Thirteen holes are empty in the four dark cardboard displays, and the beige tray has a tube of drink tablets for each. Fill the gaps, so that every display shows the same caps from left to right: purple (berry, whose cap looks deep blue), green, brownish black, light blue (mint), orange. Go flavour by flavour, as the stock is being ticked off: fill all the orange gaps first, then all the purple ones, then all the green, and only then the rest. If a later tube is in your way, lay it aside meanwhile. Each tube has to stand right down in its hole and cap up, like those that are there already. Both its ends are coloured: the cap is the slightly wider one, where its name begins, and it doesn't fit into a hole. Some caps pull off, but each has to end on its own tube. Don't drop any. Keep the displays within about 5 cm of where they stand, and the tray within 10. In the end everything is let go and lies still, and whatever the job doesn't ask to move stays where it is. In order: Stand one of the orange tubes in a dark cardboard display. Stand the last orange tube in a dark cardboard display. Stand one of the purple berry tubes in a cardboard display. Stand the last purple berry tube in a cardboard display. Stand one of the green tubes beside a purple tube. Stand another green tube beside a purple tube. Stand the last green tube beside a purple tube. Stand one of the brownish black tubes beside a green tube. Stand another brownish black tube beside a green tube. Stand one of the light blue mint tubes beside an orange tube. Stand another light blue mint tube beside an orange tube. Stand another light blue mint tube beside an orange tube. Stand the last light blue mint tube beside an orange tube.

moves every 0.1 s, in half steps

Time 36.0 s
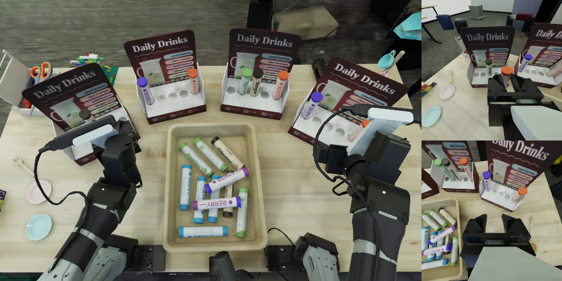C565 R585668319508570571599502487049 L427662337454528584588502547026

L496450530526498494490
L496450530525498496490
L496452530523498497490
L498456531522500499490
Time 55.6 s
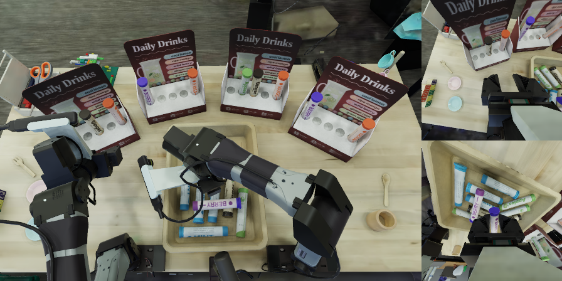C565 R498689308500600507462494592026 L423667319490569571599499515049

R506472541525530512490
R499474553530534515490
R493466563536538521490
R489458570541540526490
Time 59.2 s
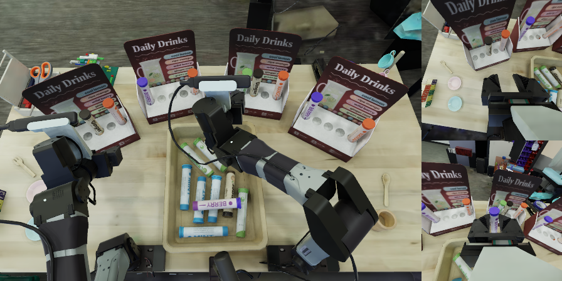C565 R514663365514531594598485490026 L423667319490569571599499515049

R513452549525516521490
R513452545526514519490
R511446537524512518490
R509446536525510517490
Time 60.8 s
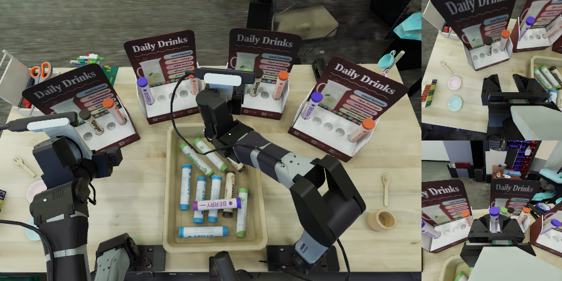C565 R514660374517521596599495484026 L423667319490569571599499515049

R503486502505504503490
R502494501
hold
R498504499
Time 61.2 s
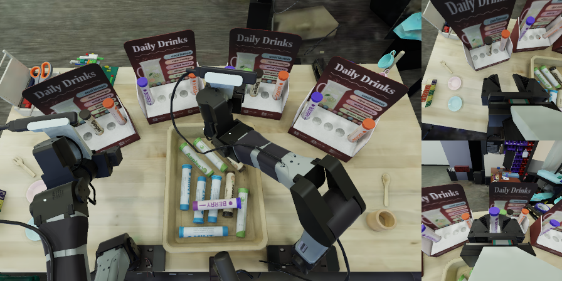C565 R515658374518519596598496482026 L423667319490569571599499515049

R498506499
R498506499
R498504499
R498504499
R498504499
R498504499
R498504499
R498504499
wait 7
R499506513504498500490
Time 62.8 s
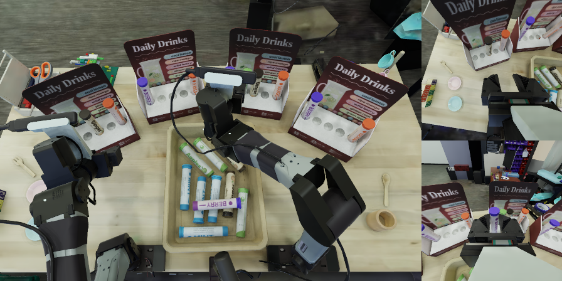C565 R515659374518520596598495482026 L423667319490569571599499515049

R498512527506500501490
R501520549512500503490
R506522561515500502490
R509510565519500504490
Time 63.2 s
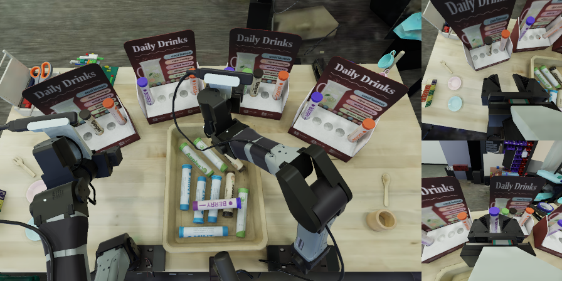C565 R516666380520519596598494481026 L423667319490569571599499515049

R503490546519498504490
R500476537519496507490
R497470533519496507490
R499476534518496506490
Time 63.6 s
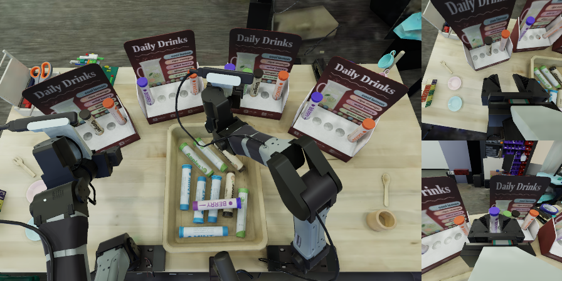C565 R516668386519514597598497481026 L423667319490569571599499515049

R503488532514498504490
R504492525512498503490
R501488519511498502490
R501484519511496502490
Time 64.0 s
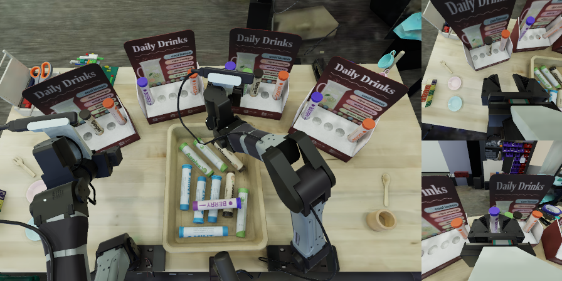C565 R517670389520511597598497481026 L423667319490569571599499515049

R501484519511496502490
R503486523512498503490
R502490520511498502490
R501488514508498502490
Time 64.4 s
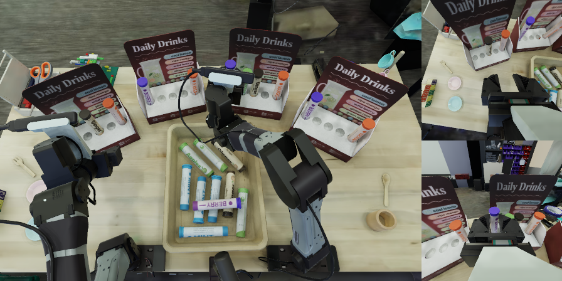C565 R517670392519509598598498481026 L423667319490569571599499515049

R500484507506498501490
R499480506508498502490
R500480504506498501490
R500482504506498501490
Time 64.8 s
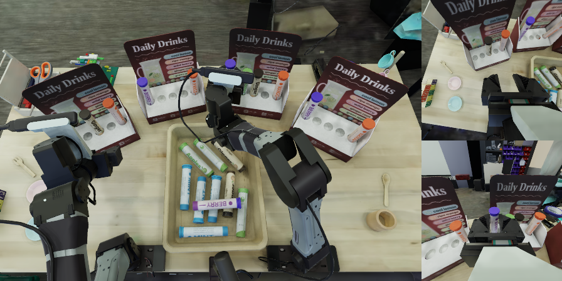C565 R517670392519508598598498481026 L423667319490569571599499515049

R500486504
R501488503
R501492503
R502496501
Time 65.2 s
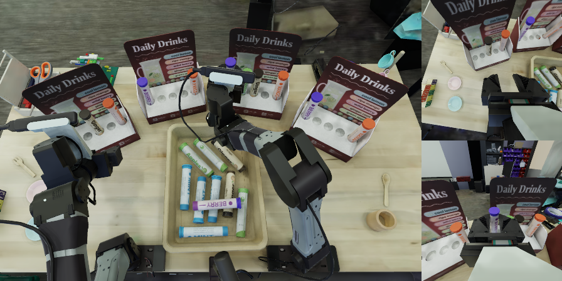C565 R517668393518507598598499482026 L423667319490569571599499515049

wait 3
R503512495497500498490
R506524490495500497490
R506526490495500497490
R506530490493500496490
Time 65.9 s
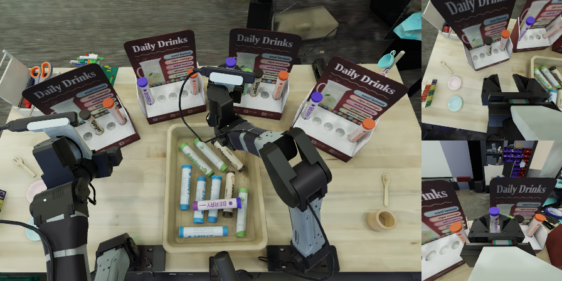C565 R517668393518507598598499482026 L423667319490569571599499515049

R505534491493500496490
R504536493493500496490
R504540493491500495490
R504546493490500494490
R501546498491500495490
R498544503491500495490
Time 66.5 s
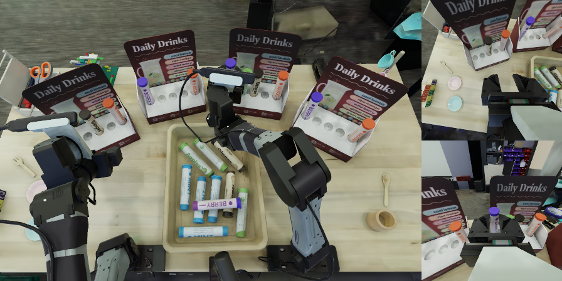C565 R517670393518507598598498482026 L423667319490569571599499515049

R497544505493500496490
R497538505493500496490
R497530505
R497522505
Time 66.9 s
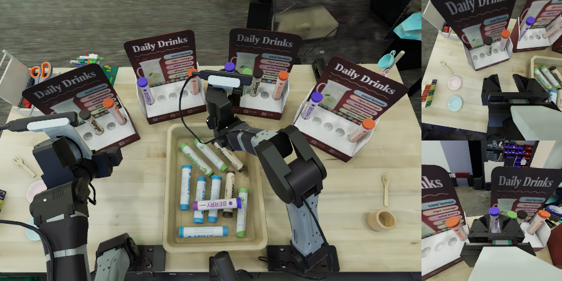C565 R517675393519510598598496482026 L423667319490569571599499515049

R498522503
R496518502
R496516500
R496514500
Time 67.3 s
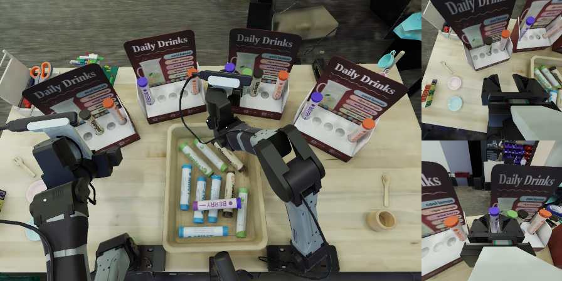C565 R517676394519510598598496482026 L423667319490569571599499515049

R496512500
R496512500
R496512500
R496510500
R496508500
R497504498
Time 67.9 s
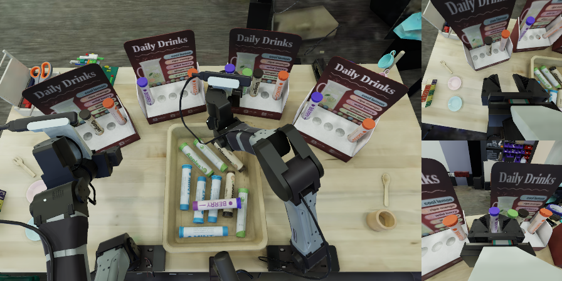C565 R517677394519510598598495481026 L423667319490569571599499515049

hold
hold
R500502500498500499514
R500502500498500499513
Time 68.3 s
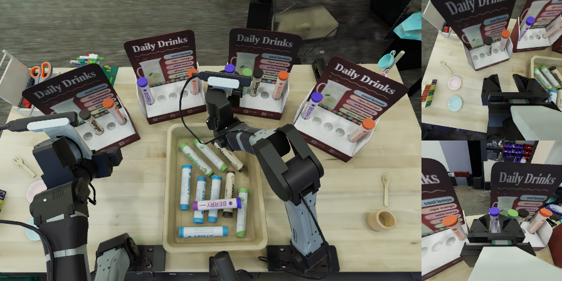C565 R517677394519510598598496481032 L423667319490569571599499515049

R500502500498500499511
R501506498
R501506498
R501506498
R503502483 L509506501495504501494
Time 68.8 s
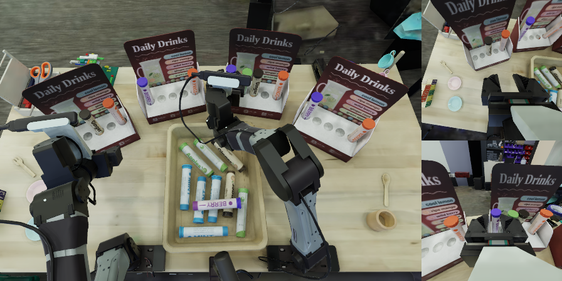C565 R517676394519510598598496482038 L423667319489569571599499515049

R504496470498502499500 L516514500488508505494
R503498458 L536514498482518508500
R501490447501504503500 L555508493478528510500
R495472437506504506512 L571500485479536513500
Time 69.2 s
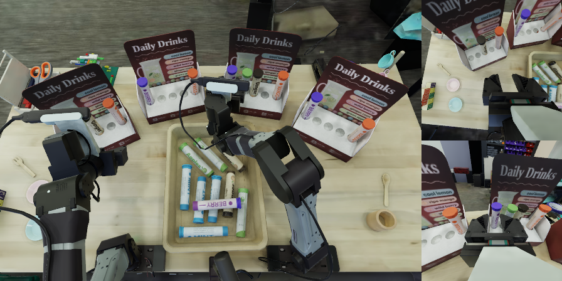C565 R516681389519513597598492482041 L429668320494574567600503506045

R494462430509504508512 L575498479478540515500
R504462429506504506506 L576502472475542516500
R511464433504504505500 L574506469472542516500
R538464441499504506500 L571510465470542520500
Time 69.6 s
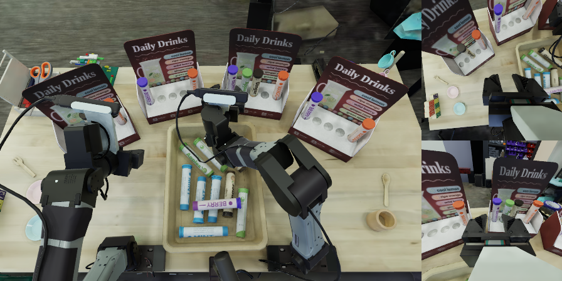C565 R515678379517513598598493484049 L442666318504579561598508483045

R558468448493504505500 L570514462470542520500
R578472453487504506500 L561514462470538520500
R584478454483500506500 L553514461473534519500
R586492459479500504500 L542512464477530517500
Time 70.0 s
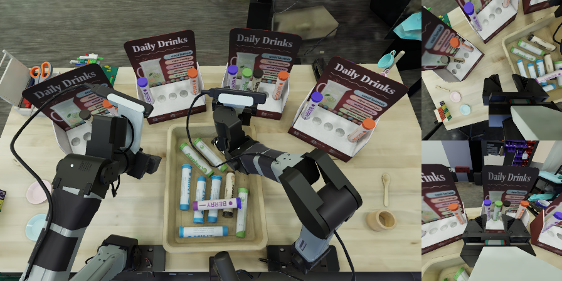C565 R525672373517517597598496483049 L453667315510586550592512462045

R585504457476500502500 L539512465478528518500
R580512454474498501500 L539510465478528518500
R582518450471496502500 L541510466478530518500
R585518445471498502500 L539510465478530518500
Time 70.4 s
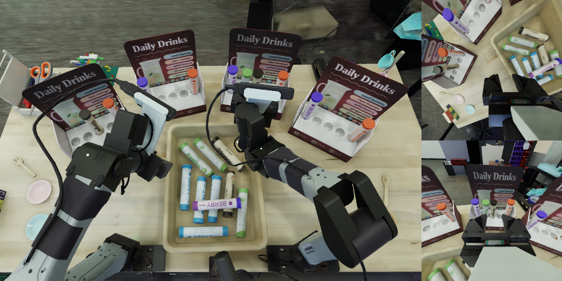C565 R538669367517526595598496483049 L461667313511590541584514447045

R583516444473498503500 L540510463478530518500
R580520442473496503500 L540510463478530518500
R579524439470496504500 L541510461480530519500
R576526436470496504500 L537510459480530519500
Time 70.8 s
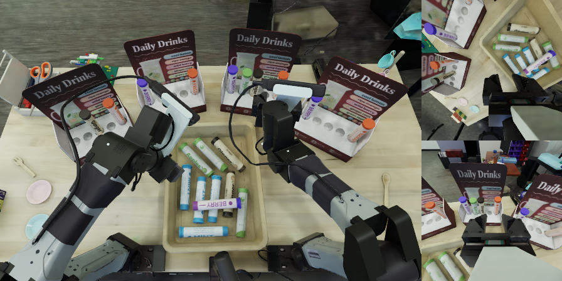C565 R552666361517535592598498483049 L470668310512594533574514434045

R573526434470496504500 L537510459480530519500
R571530430470496504500 L537510459479530520500
R570534427470496504500 L536510458479530520500
R566534425469494501500 L537512457479530520500
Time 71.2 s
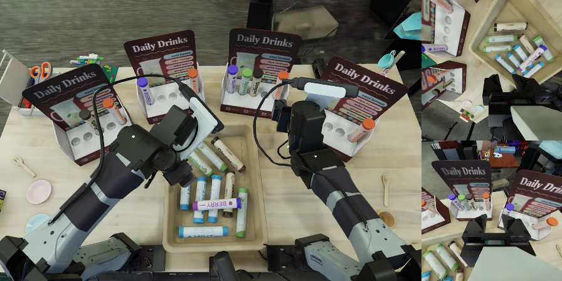C565 R565665353517544588598500481049 L479668306511596524562512423045

R562534420469494501500 L533512455481530521500
R558532420469494501500 L534510453481532521500
R556528419471494502500 L534510453481532521500
R553524420473494503500 L533512455480532523500
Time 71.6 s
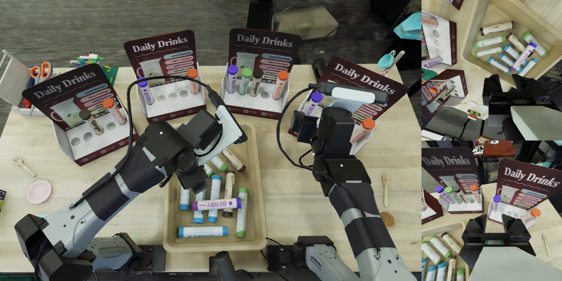C565 R577667342518554582598500479049 L487669302508598517549511414045

R552516419475494504500 L532514452482532524500
R548508421479494504500 L532514449482532524500
R543500421481494505500 L534516446481534526500
R539500421481494505500 L536516445481536526500
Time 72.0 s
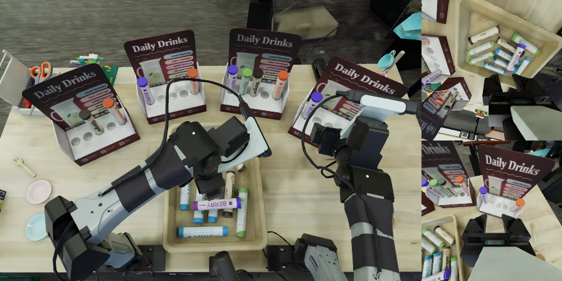C565 R588667331519562576597501475049 L497671298504599510534509406045

R526502432482492503500 L529516450482532524500
R517504438484492504500 L525518450482530524500
R509506445486490504500 L517518450482528524500
R508504449489492503500 L516518452483528522500
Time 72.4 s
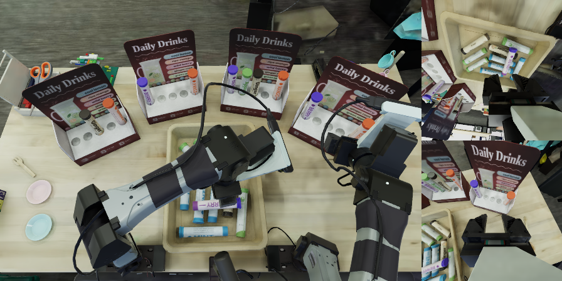C565 R595667322519567571596501474049 L506673294498600506520506402045

R498500464492492502500 L501514459485520519500
R492498474495492501500 L494514462486516517500
R491496479497492501500 L492514465487514518500
R496496479 L496516467488514516500
